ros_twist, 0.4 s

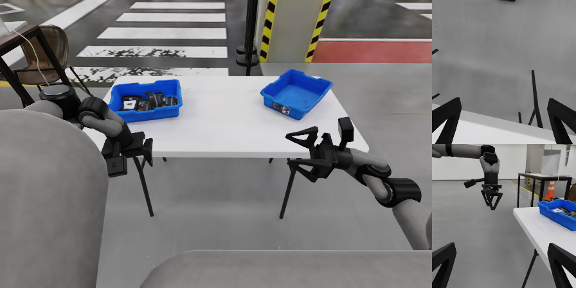R 430 -129 229, 17 98 8, 99 -17 0, 89. L 445 290 143, -7 -12 -99, -17 98 -10, 84. Base. Camera 64 58 623, 70 0 -72, 0 -100 0

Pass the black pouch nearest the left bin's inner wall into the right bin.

right_twist: {linear: {x: 0.000, y: 0.000, z: 0.000}, angular: {x: 0.00, y: 0.00, z: 0.00}}
right_gripper: {position: 0.089}
left_twist: {linear: {x: 0.000, y: 0.000, z: 0.000}, angular: {x: 0.00, y: 0.00, z: 0.00}}
left_gripper: {position: 0.084}
cmd_vel: {linear: {x: 0.051, y: 0.000}, angular: {z: 0.000}}
